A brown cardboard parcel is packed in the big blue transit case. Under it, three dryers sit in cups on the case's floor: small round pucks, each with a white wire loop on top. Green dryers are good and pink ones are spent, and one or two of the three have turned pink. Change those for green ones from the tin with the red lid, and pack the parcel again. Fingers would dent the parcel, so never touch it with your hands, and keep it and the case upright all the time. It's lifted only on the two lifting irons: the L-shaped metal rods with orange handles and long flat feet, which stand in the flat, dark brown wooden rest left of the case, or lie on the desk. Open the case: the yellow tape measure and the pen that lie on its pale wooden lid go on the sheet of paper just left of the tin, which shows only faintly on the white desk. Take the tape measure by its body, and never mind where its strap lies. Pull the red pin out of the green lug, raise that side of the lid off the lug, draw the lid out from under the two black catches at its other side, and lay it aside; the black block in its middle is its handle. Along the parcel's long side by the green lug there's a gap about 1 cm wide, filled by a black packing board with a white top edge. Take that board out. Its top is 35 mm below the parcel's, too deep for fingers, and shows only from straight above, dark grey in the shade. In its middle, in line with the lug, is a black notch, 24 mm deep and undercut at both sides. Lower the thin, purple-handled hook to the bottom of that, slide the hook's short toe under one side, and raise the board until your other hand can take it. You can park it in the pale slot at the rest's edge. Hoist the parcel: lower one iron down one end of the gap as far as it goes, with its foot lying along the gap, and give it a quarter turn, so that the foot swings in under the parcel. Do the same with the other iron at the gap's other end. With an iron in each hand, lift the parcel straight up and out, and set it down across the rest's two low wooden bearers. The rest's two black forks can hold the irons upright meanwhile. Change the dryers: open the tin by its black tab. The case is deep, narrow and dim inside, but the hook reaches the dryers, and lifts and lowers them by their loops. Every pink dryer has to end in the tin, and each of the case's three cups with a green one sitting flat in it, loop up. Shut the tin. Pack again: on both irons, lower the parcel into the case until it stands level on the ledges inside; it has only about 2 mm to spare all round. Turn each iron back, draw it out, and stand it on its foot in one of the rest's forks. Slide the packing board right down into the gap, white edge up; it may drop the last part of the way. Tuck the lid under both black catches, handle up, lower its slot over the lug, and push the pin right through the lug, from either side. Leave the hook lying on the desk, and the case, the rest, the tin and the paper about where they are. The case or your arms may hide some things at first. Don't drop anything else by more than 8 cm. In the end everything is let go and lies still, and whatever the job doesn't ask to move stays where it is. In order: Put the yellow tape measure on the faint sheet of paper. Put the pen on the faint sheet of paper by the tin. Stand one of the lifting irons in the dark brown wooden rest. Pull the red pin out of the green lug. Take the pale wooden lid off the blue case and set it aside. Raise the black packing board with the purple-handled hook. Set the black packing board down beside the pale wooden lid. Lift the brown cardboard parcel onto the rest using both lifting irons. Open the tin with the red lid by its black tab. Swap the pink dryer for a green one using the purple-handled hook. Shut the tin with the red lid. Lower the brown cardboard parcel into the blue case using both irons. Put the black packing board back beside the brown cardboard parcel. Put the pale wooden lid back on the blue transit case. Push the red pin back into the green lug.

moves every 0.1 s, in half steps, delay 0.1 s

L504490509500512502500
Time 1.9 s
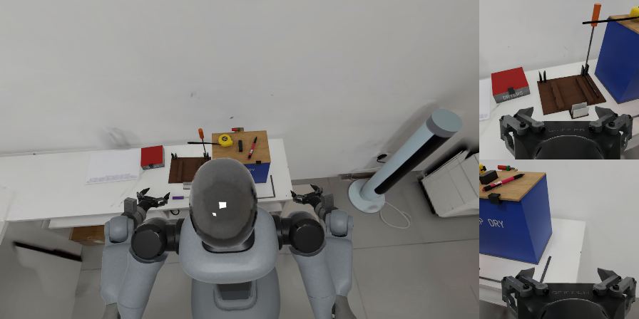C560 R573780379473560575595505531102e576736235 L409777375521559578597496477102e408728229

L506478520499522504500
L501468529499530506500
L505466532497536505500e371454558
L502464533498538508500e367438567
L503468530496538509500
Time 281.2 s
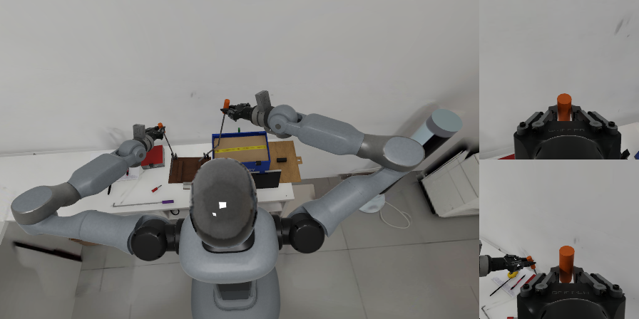C560 R483698430431546556569521569021e617656350 L407753448512555582599500485022e354677312

R440520509499486504490 L502526500
R434528509499484504490 L500532498
R456518510500490502490 L500524500
R458524511500490502490 L500518500
R448530512500486502490 L500516500
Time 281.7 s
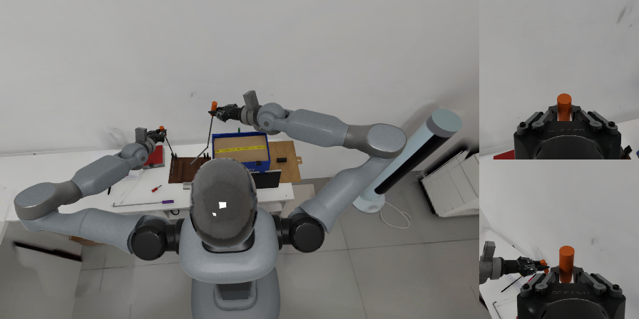C560 R469703431423543547559522577021e609656360 L408758448513555582599500485022e355676314

R441544513500486500490 L500518500
R461530516500492500490 L500512500
R466536515500490500490 L500512500
R460544519502486499490 L500514502
R454560520502484499490 L500516502
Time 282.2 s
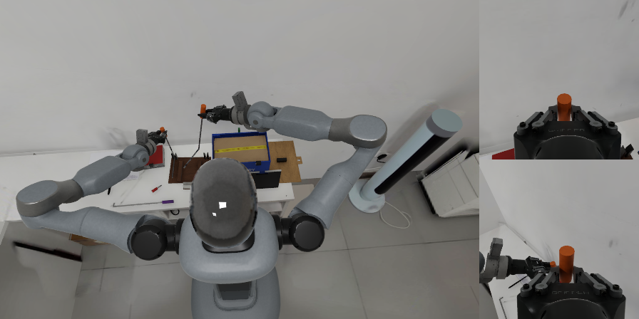C560 R457713433418543537549521585021e599659369 L408761448513555582599500485022e355676316

R469540517502490499490 L500510500
R479546520503488497490 L500510500
R476552523505482495490 L500510500
R476570531506480493490 L500510500
R486542525503490495490 L500506500
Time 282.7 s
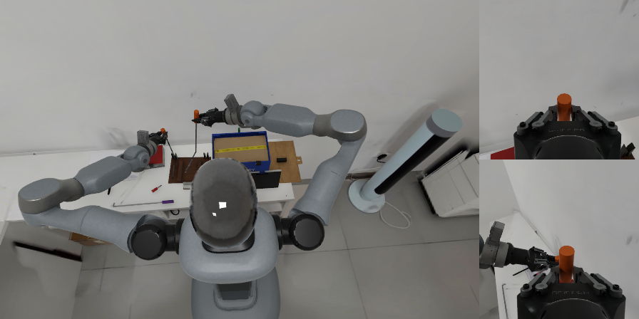C560 R449726436414545525535515593021e590664377 L408763448513555582599500485022e356676318

R496544526506488493490 L500504500
R496556526510478492490
R499562531508482492490
R505562530509484490490
R508564527511480488490
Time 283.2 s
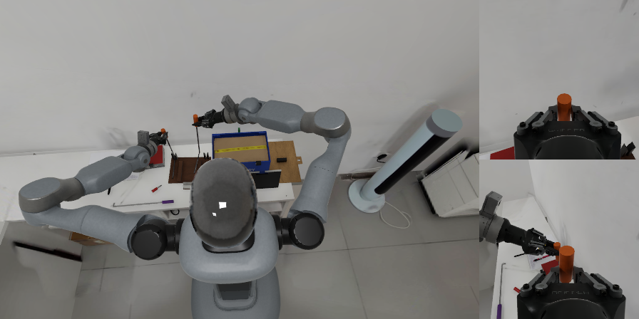C560 R448739441414549514520506598021e581669383 L408763448513555582599500485022e356676318

R512560526509482490490
R510554519505492495490e485536513
R505552514505498497490e494540509
R501554502
R501548504
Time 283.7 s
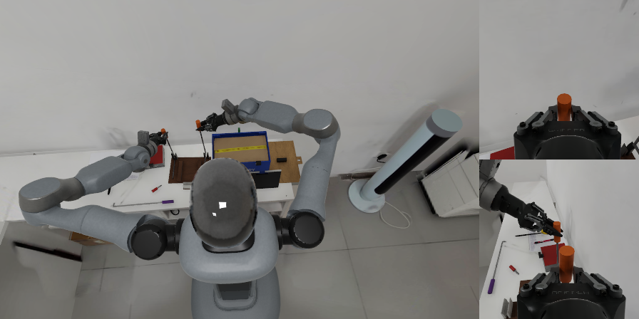C560 R449753444416553509511500599021e576675386 L408763448513555582599500485022e356676318

R500548502
R501546502
R501532502
R503526505
R501522504
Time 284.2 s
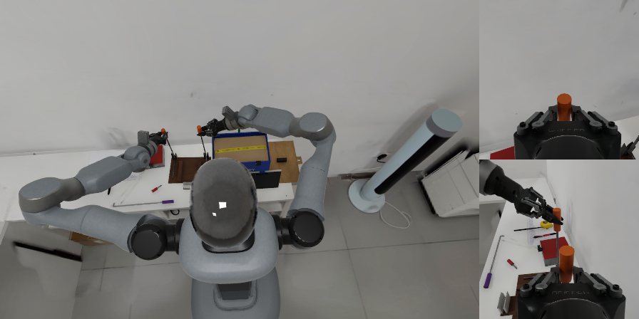C560 R449762444416553509511500599021e574681387 L408763448513555582599500485022e356676318

R501520504
R501516504
R503514505
R503516503
R501514502
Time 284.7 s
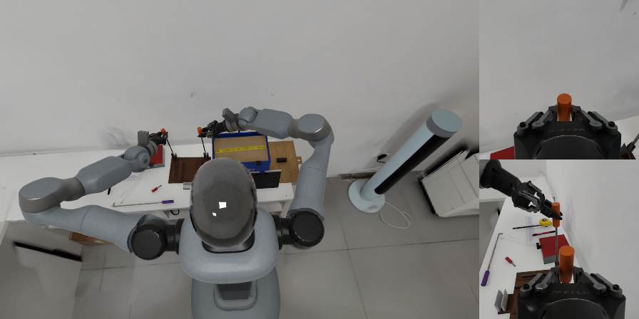C560 R449766444416553509511500599021e573683387 L408763448513555582599500485022e356676318

R501512504
R501512504
R501510504
R501506502
hold
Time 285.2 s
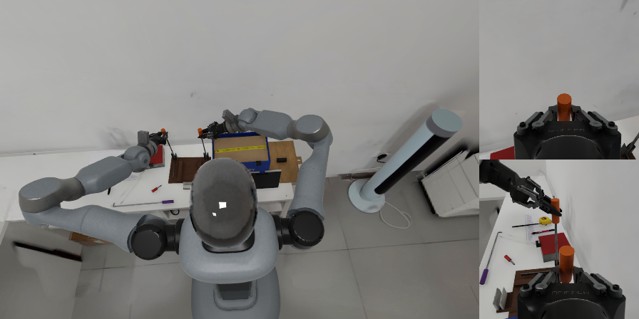C560 R449768444416553509511500599021e572684388 L408763448513555582599500485021e356676318

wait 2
R501502502500500500523 L500500500500500500523
R502500500500500500523 L500500500500500500523
R500500500500500500520 L500500500500500500520
R500500500500500500506 L500500500500500500507
hold
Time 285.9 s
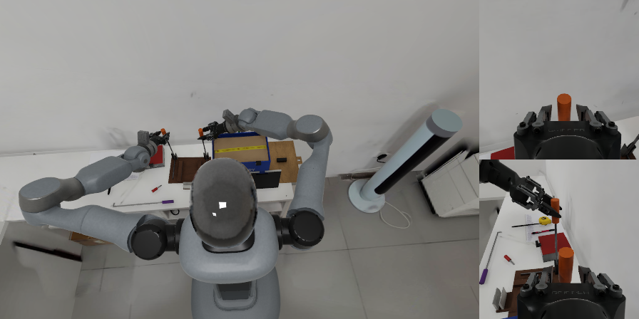C560 R449768445416553509511500599043e573684387 L407763448512555582599500485043e355676317

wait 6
R516488500 L499488485
R531478497 L496478472
R550464497 L496466458
R557460493 L497460450
R562462492499500496500 L502474464500502498500
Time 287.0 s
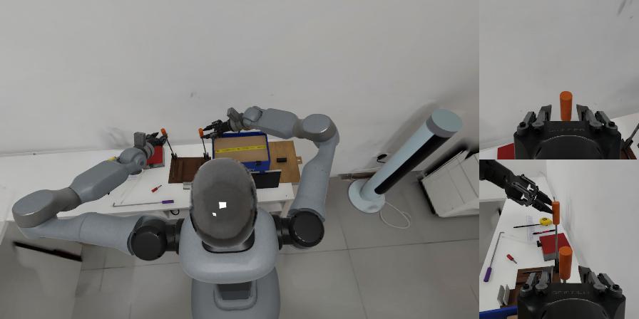C560 R457762444416553509511500599043e580680385 L405758441512556582599501485043e353681307

R564466488499498494500 L505490481
R564468488499498494500 L501494488500504500500
R569476487500498492500 L498512483498506500500
R570480484500498490500 L494528480498508500500
R572482482498498489500 L489540475496508501500
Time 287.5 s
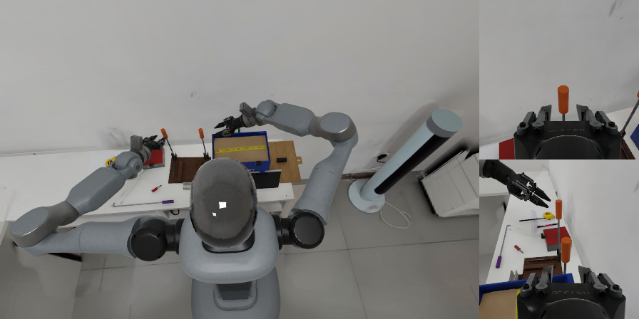C560 R474755441419559507509500600043e590671379 L405759436516556581598501480043e353688297

R548488487499498494500 L490530481
R548494489499498494500 L488536481496504499500
R560496481498498491500 L486552474496510501500
R574492484498498489500 L478566470496510501500
R550494487499498494500 L484544482496506501500
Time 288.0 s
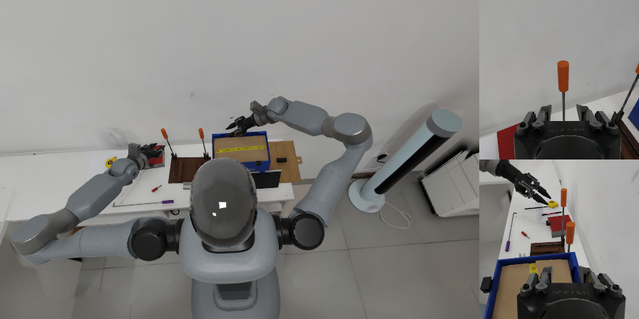C560 R489753436424565505506500600043e598666373 L403770430521559578596501473043e353692293

R548498489499498494496 L481544477496506501500
R562502482498496491500 L482548473498512501500
R574500483498498491500e538498468 L473564465496512501500
R550500489e530504476 L479542477498506501500
R546500488497498497500 L480542473495508503495
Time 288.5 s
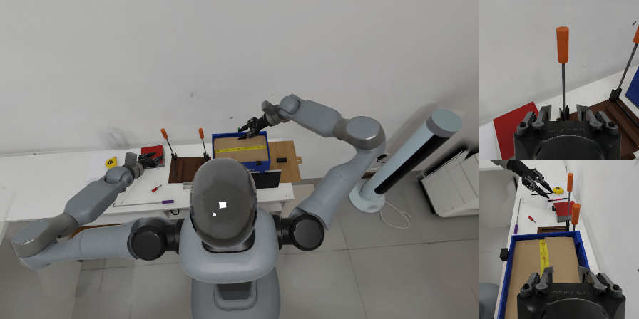C560 R503753433428569503504501600040e605663366 L398782424526561574594502465043e353693291

R560502481497496497500 L483546467495514503495
R575504487497498495500 L472558461493514503500
R551504492 L480540473496510501500
R547504491499500498494 L480538471493510503500
R561506484497498497494 L482544463493516504500
